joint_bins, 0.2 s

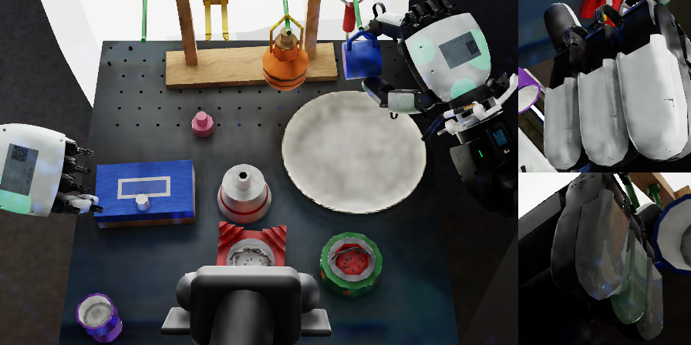R joints -44 -70 83 8 70 -50, 559 -138 156, 41 78 -48, -70 -7 -71, 46, tips 21 103 77, 25 34 85, 22 75 6, 41 72 -3, 58 70 -12. L joints 25 -41 81 97 -82 21, 389 257 112, -5 -4 -100, -15 -99 5, 74, tips 24 -120 80, 27 -24 89, 13 -78 8, 31 -76 -3, 47 -74 -14. Camera 3 0 859, 48 1 -87, 0 -100 -1

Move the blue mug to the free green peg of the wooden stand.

125 142 89 154 140 100 84 128 128 128 128 128 128 128 128 128 128 128 128 128 128 128 128 128 128 128 128 128 217 128 128 128 128 128 128 128 128 128 128 128 128 128 128 128
